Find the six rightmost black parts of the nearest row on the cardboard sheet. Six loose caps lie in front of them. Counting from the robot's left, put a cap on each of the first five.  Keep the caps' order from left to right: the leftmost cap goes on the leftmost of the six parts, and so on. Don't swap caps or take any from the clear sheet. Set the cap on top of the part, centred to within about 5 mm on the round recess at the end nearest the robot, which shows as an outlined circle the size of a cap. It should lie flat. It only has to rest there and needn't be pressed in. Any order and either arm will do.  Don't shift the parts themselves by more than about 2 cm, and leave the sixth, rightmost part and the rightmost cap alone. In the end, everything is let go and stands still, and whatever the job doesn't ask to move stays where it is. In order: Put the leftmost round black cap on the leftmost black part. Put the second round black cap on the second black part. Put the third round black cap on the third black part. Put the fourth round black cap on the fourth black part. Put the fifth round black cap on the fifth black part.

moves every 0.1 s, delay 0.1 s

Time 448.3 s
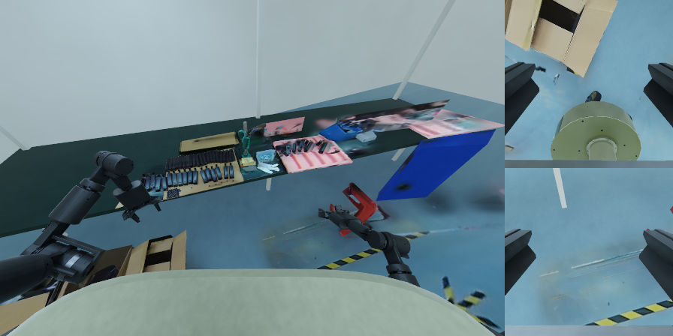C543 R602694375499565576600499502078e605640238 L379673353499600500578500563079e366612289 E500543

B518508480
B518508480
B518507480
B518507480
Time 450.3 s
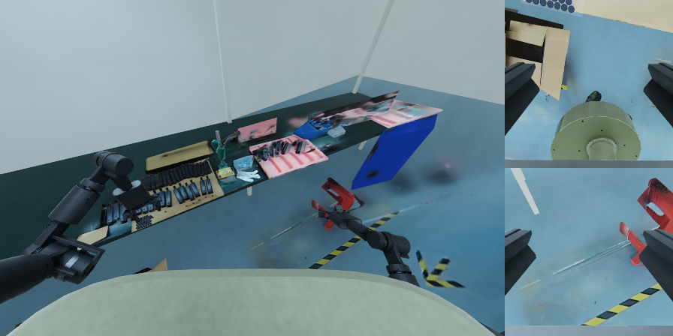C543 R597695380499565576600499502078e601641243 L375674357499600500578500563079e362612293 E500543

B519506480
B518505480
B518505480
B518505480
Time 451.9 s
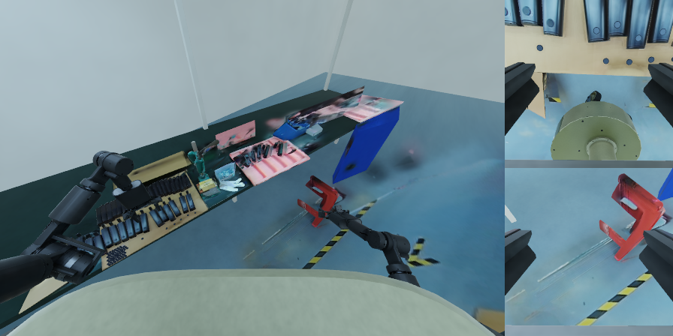C543 R599692372500565576600499501078e601639235 L376671352499600500578500562079e363610288 E500543

B519506480
B514504486
B509503491
hold
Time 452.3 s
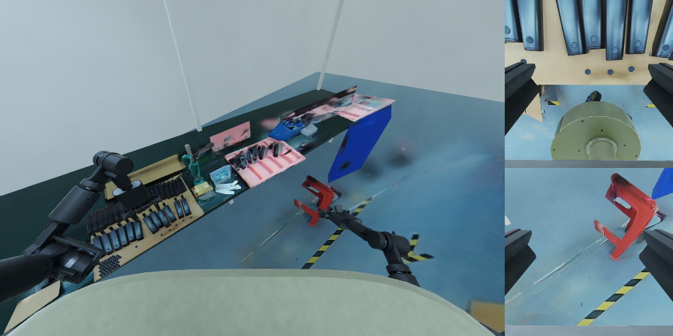C544 R600697370500565576600499502078e603643233 L378676349499600500578500562079e364614285 E500543

hold
hold
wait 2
L497507496e498503495
L486526483499500499500e490513478
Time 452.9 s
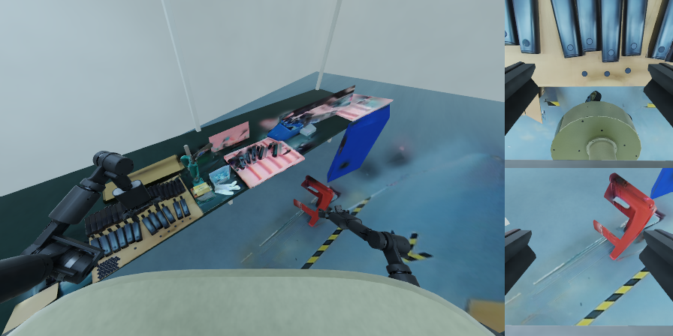C544 R600697370499565576600499502078e603643233 L378676348500600500578500562079e364615283 E500543

L473544466e482521459
L464551454e478523445
L460547451e478519442
L464535457500500501500e481511450
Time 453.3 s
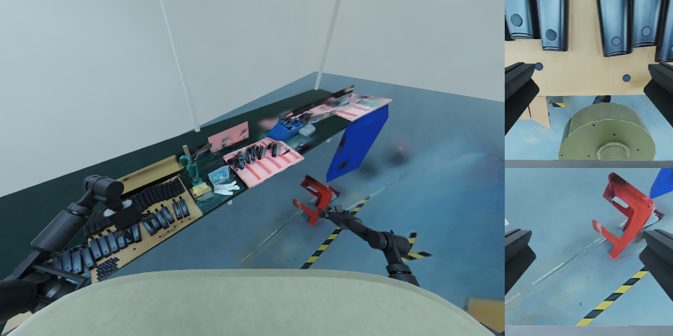C544 R600697370499565576600499502078e603643233 L366694334501600499579500562079e357622268 E500543

L477520471e488505467
L491508488e495502487
L499502498
hold
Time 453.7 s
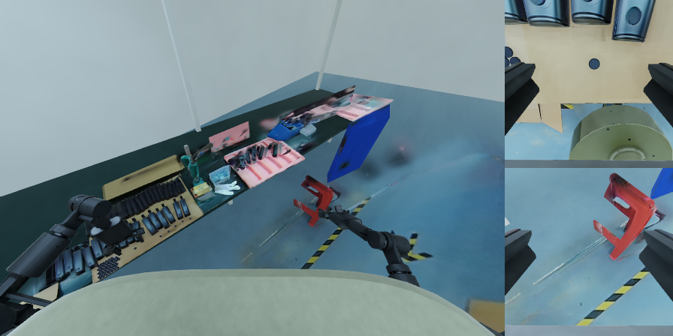C544 R600697370499565576600499502078e603643233 L358702323500600499579501562079e352625255 E500543

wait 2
L500501500500500500460
L500501500500500500460
L500502500500500500460
L501503500500500500472
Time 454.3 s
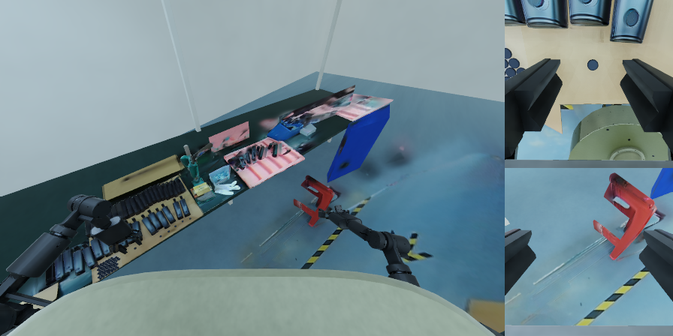C544 R600697370499565576600499502078e603643233 L358702324500600500579500562038e352625255 E500543

L501504500500500500492
L500504500
L500502500
L501502499
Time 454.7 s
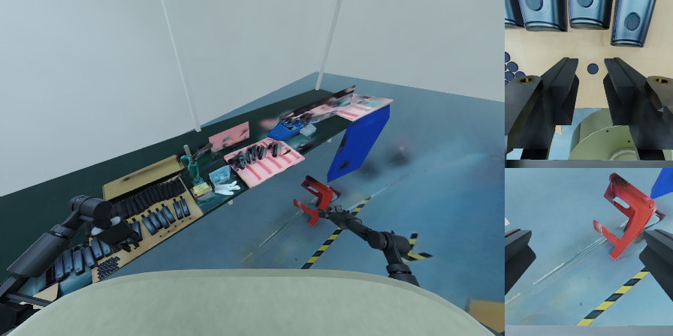C544 R600697370499565576600499502078e603643233 L357703324500600500578500562021e353625255 E500543

L501503499
L500503500
L500503500
L500504500
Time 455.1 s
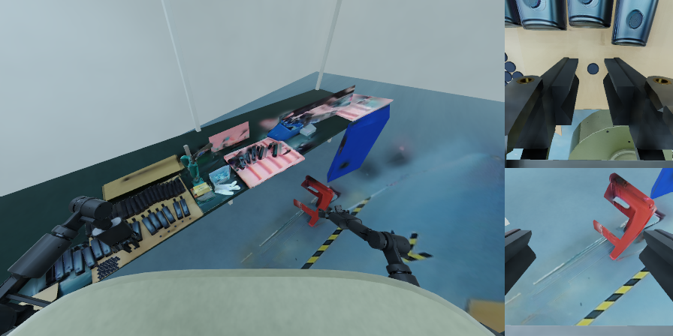C544 R600697370499565576600499502078e603643233 L358704324500600500578500562021e353625255 E500543

L500503500
L501502500
L500502500
L500502500
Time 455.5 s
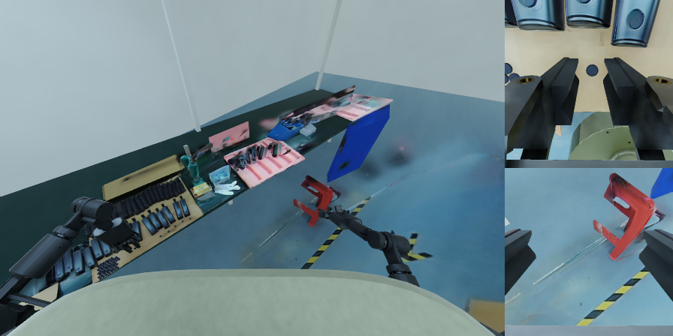C544 R600697370499565576600499502078e603643233 L358705324500600500578500562021e353625255 E500543

L500502500
L500502500
L500502500
L500502500
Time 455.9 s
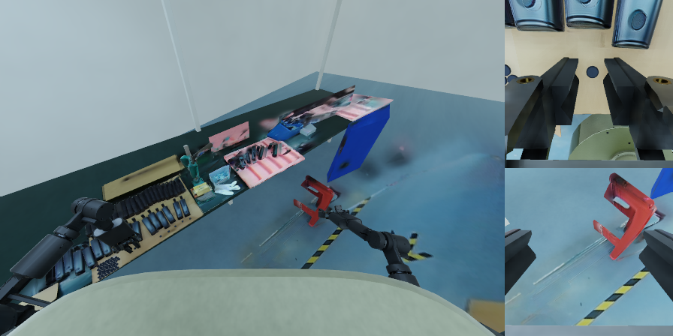C544 R600697370499565576600499502078e603643233 L358705324500600500578500562021e353625255 E500543

L500500500
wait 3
L500500500500500500479
L500500500500500500479
L500501499500500500490
hold
